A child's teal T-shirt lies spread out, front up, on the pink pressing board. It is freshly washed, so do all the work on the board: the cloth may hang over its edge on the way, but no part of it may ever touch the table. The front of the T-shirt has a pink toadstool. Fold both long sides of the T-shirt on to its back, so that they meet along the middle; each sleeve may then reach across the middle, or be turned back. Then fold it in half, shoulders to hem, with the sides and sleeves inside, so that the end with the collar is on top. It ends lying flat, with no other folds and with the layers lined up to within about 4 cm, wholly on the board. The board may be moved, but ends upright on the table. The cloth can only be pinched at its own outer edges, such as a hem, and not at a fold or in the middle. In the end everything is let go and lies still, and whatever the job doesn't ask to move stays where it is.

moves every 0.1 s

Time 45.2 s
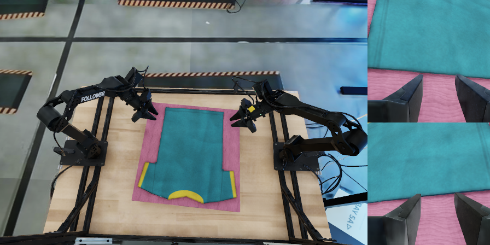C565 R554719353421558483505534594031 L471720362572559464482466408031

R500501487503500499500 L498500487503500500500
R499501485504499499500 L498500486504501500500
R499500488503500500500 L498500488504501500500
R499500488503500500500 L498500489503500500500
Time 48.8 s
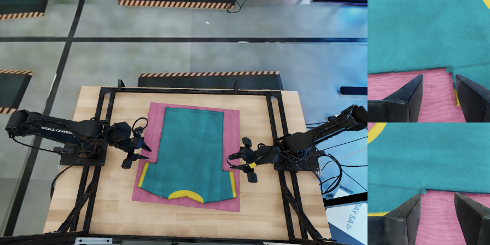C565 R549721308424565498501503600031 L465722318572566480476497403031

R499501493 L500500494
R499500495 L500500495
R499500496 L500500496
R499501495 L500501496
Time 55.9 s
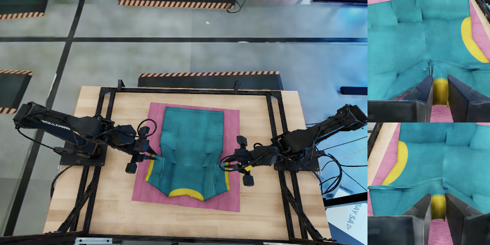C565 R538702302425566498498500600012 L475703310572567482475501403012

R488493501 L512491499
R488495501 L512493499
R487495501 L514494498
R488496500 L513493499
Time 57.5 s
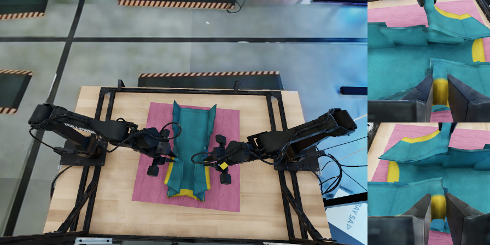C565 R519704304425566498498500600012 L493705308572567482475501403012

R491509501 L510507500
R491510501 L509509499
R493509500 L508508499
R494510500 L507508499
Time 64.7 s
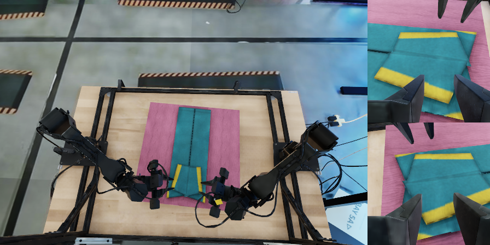C565 R516720284420553528532498595029 L490720288584554507506504400028

R500501491 L497501492500498499500
R500502492 L497501492
R500501493500501500500 L497501492
R501501493 L498501493500499500500
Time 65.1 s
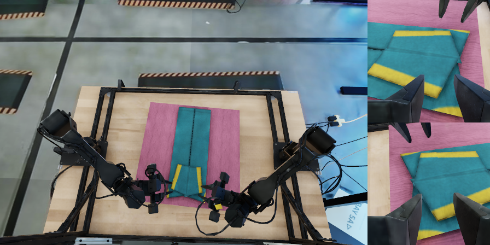C565 R516721281420553530534498594029 L489721285584553509508504400028

R500501493500502501500 L498502494
R500501494 L498501494500499499500
R500501496 L499501495
R500500496 L499501496
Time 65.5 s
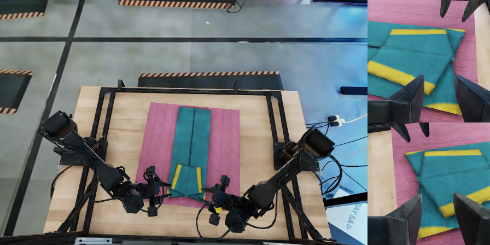C565 R516721279420552531535498594029 L488721283585552510509504400028

R500501496 L499501496
R501501495500501500500 L499501495499499500500
R500501496 L499501495
R500501495 L499501495
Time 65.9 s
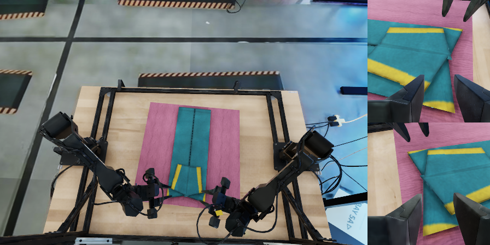C565 R516722277420552531536498593029 L488721281585552510510503401028

R500501496500501500500 L499501496
R501502496 L498501496500499500500
R500501496 L498501496
R500501495500501501500 L499501495
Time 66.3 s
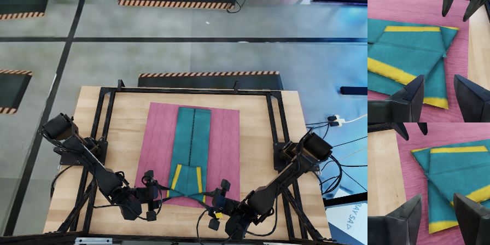C565 R516722275421552532536498593029 L487721279585552510510503401028

R500501496 L499501495500499499500
R500501498 L499501497
hold
hold
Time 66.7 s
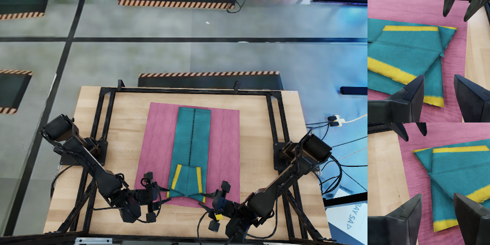C565 R516722274420551533537498593029 L487722278585551511511503401028

hold
R500503501 L502503500
R500506501 L503505500
R500508500500499500500 L502507499
R500507500 L502507499
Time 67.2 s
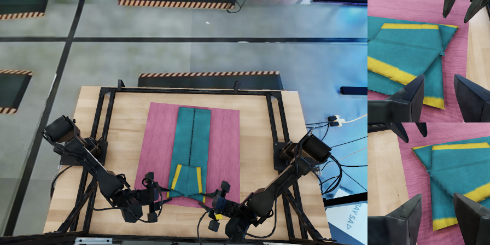C565 R516724274420551532537499593029 L488724278585551512512503401028

R499506500 L502506500
R500506500500499499500 L502506500
R500504501 L501504500
R500504501 L500504499
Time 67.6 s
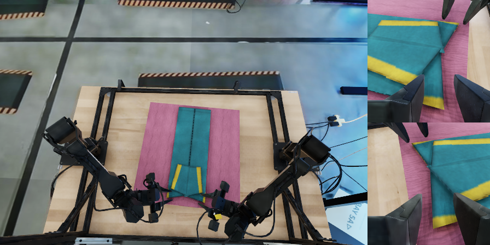C565 R516726274420551532536498593029 L488725278585551511512503401028

R500504500 L500504500500501500500
R500505500 L500506500
R500505500500499500500 L500506500
R500506500 L500506500
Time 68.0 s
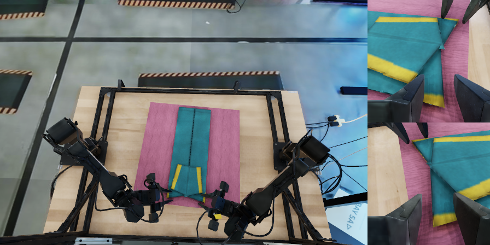C565 R516728274420551531535498594029 L488727278585551511511503401028

R500506500 L500505500
R500505500 L500506501
R500505500 L500505501
R500505500 L500504500
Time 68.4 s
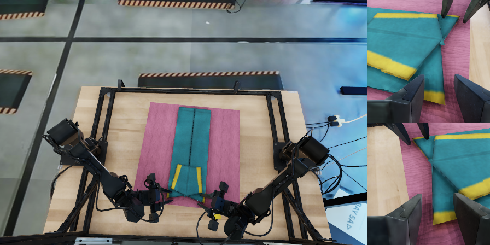C565 R516729274420551531535499594029 L489729278585551511511503401028

R501504501501499500471 L500503500501500501472
R501503501501499500471 L499502500501500501472
R501503501501500499483 L499501500500500500483
R501502500500500499488 L499502501500500500488
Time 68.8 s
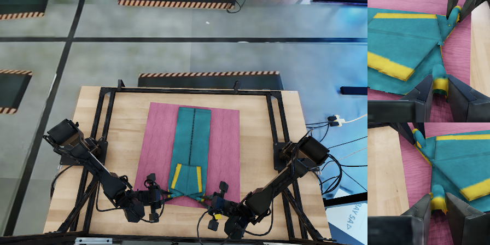C565 R516729274419550531535498594012 L489729278585551511511503401013

R501502500500500499488 L500502500500501501488
R501503500500500499488 L500502500500501501488
R501502500
hold
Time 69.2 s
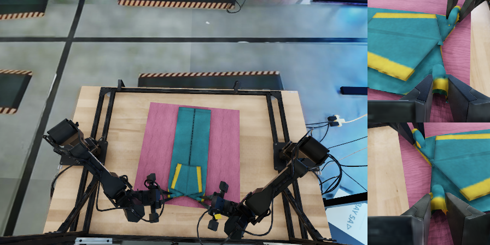C565 R516729274419550531535498594012 L489729278585551511511503401013

hold
hold
R500494500498500499490 L500495501499500501490
R500489501497499498490 L499489501498500503490
R500485501496499498490 L500484501496500503490
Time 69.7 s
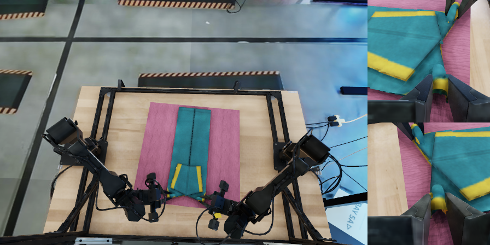C565 R516728275421554529534499594012 L488728278583555510510502401012

R499483501495500499490 L501483501496500503490
R499486500496501500490 L502488500497500501490
R499485500497500500490 L502488500497500501490
R499484500497500499490 L501486501497500501490
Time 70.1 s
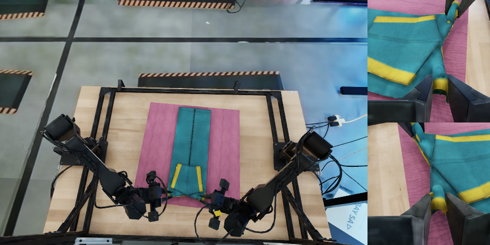C565 R516724275422557526534502594012 L488723278581558507509499400012

R498481500496500499490 L501482501497500502490
R499481501496500499490 L501482500497501502490
R499486500497499500490 L501487500
R499487500 L501487500498500500490
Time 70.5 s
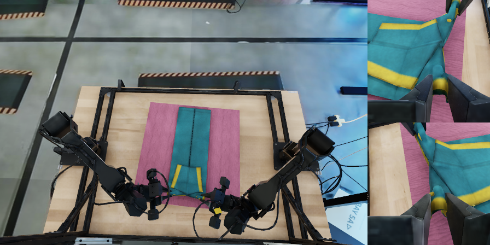C565 R516719275423560524533505594012 L488719279579561505509496400012

R499484501498500500490 L501485501498500501490
R499481501497500500490 L501481500497501501490
R499480501497499500490 L501482501497501501490
R499486500 L501488500
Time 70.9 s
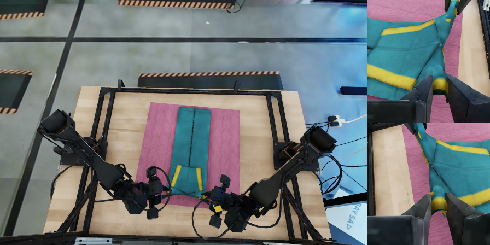C565 R516714275424561521532507594012 L488713279578563502508494400012

R499486500498500500490 L502488500499500500490
R499484501498500499490 L501485501499500501490
R499481501497499500490 L501482501498501501490
R499481502498499500490 L501482501498501501490
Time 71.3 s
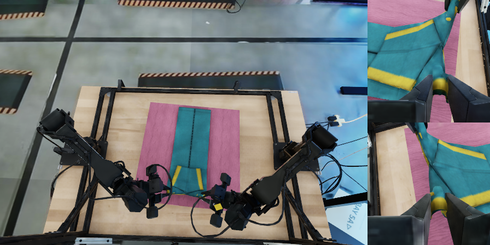C565 R516709275425563519531509594012 L489709279576564501507493401012

R499486501 L501487501
R499485501499500500490 L501487501499501500490
R499483502498499500490 L501485501
R500481502 L501482502498501501490
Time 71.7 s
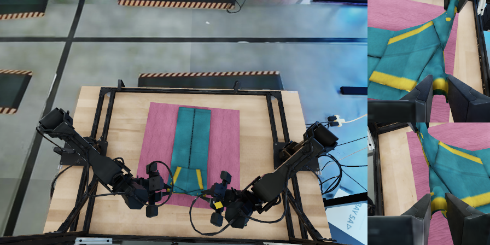C565 R516704276426565517531510595012 L489704280576566499506492401012

R499481502498499500490 L501483502
R500486501 L501487502
R500487502 L501487503499501500490
R500485504499499500490 L502485503
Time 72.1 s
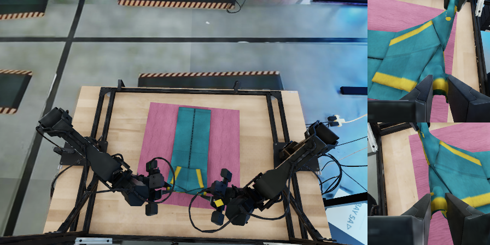C565 R516700276426566515530511595012 L489700280574567497505490401012

R499480504 L502482504
R499481504499499500490 L501483503499501500490
R500486503 L500488503
R500487504499499501490 L500488503499501500490
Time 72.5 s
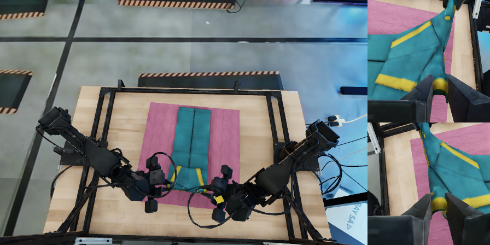C565 R516695277427567514528511595012 L489695281573568496504489401012

R500484505 L501486505499501500490
R500482507498499501490 L502483507
R500482507 L502483506498501500490
R500487505 L501488504
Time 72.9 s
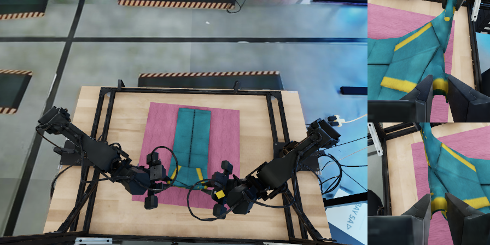C565 R516690280427567511527513595012 L490690284572569494503488401012

R500487505498500501490 L501489505
R501486508498499500490 L501488507499501500490
R501484510 L501485509
R501484510498499501490 L501485510498501499490
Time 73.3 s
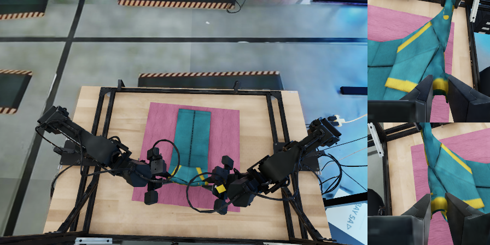C565 R516686282428568509526514596012 L490687286571570492502487401012

R500488506 L501489506
R500489507 L502490507498501499490
R501488510499500501490 L501489509
R502487513498500501490 L502487512499500500490
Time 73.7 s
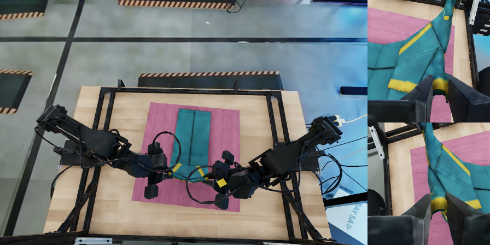C565 R517683286427568508525516595012 L491683290571570490501485401012

R501486512 L501487511498501500490
R501489508 L501491507
R501490508499499501490 L501492508
R501490511 L501490510
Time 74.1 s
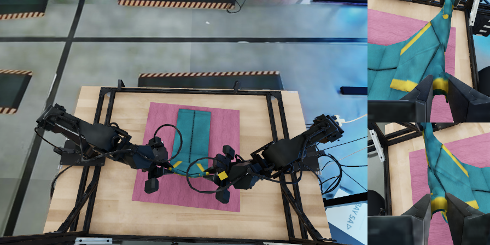C565 R517680289427569506524518595012 L491681293570570488500483401012

R501488514498499501490 L502489513499500499490
R501488514 L502489513498501500490
R501491509 L501492508
R502491509 L501493509
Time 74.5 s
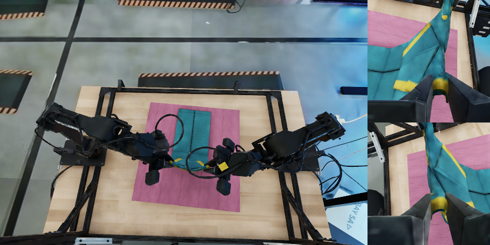C565 R517678293428569504523519595012 L492678297569571486499481402012

R501490512499500501490 L501492511499500499490
R502490514 L502490514
R502489514498500501490 L502490514498501499490
R501491509 L501493508
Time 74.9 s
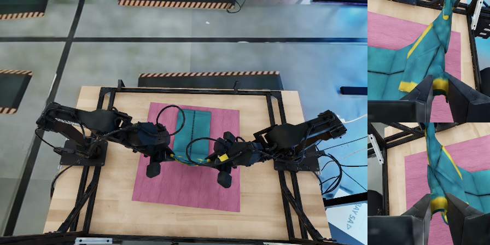C565 R518676298428569503523521595012 L493676302569571484499480402012

R501491509 L501493509
R502491511499499502490 L501492511
R502490515 L502491515499500499490
R502491515498499501490 L501491513
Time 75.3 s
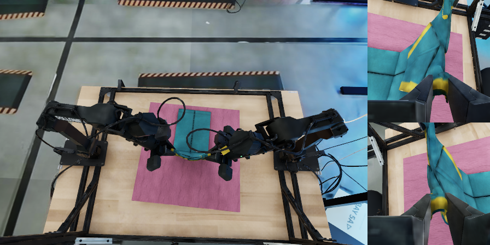C565 R519674303428569501522522595012 L493674307569570483498478402012

R501492509 L501494509
R502493510 L501495509
R502492511 L502494512499501499490
R502491516499500502490 L502493515
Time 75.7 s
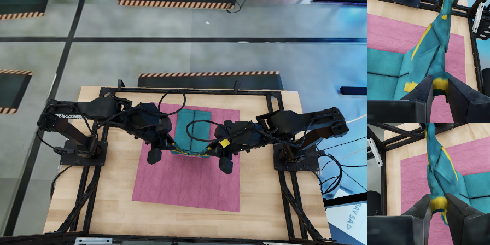C565 R519672307428569500522523595012 L494672311569570482497477403012

R502491516 L502493514499501500490
R502493510 L501495508
R501494509500499501490 L501496510
R502494512 L502495512499500499490
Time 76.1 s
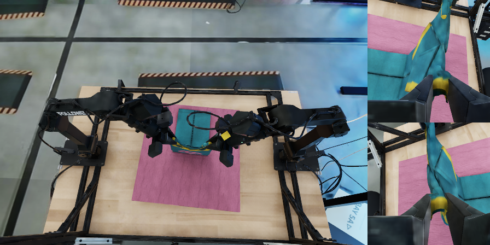C565 R520671311428569498521524595012 L494671315568571481497476403012

R502493516499500501490 L502495515
R502493516 L502495514499501499490
R502494510 L501496509
R502495510500499501490 L501497509
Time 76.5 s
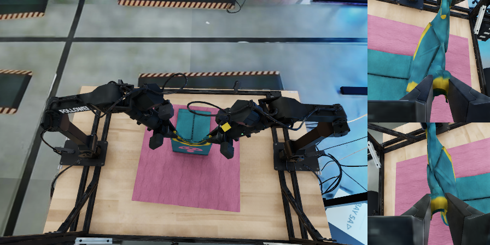C565 R520670316428569497521526594012 L495671320568570479496475403012

R502496512 L502498512
R502497516 L502498516
R502497515500500501490 L502498515500501499490
R502497510 L501497509
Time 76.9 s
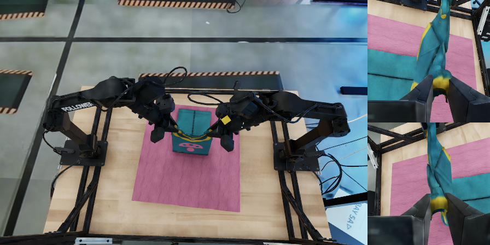C565 R521670322428569496520526594012 L495671326568570478496474403012

R502498510 L501499509
R502499512500499502490 L501501511
R502500515 L502502515
R502500515 L503502515
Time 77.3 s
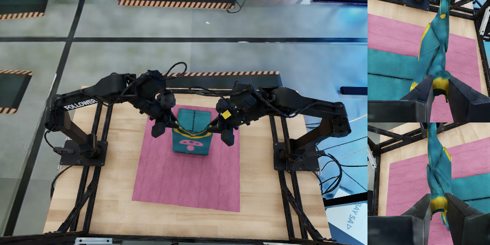C565 R522672326428569495519527594012 L496672330568570478495474404012

R502499510 L502500509
R501501509 L501502509500501499490
R501502510 L501504510
R502505514 L502506513
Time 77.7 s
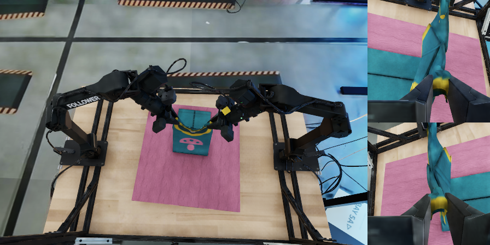C565 R522674330428569495519527594012 L496674334568570477494473404012

R502505513 L502506512
R501501508500499501490 L501504508
R501503507 L501505507
R501506508 L501508508500501500490
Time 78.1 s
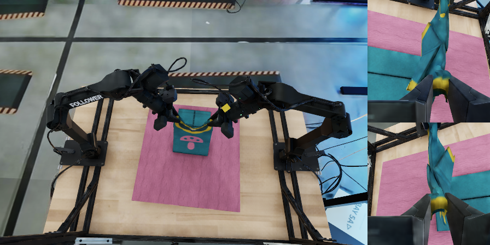C565 R523676334428569493518528594012 L497677338567570476494473404012

R501509510 L501509510
R501508510 L501509509
R501503507 L501506506
R501504506 L501506506
